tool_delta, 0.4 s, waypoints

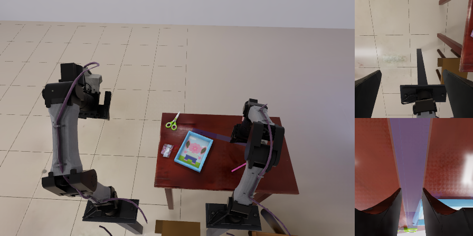R 277 931 502, -3 100 -6, -30 -7 -95, 28. L -314 654 456, 2 88 48, 100 2 -7, 87. Camera 974, 0 83 56, 100 1 0

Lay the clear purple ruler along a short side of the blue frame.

R503498508506500514488 L500500500
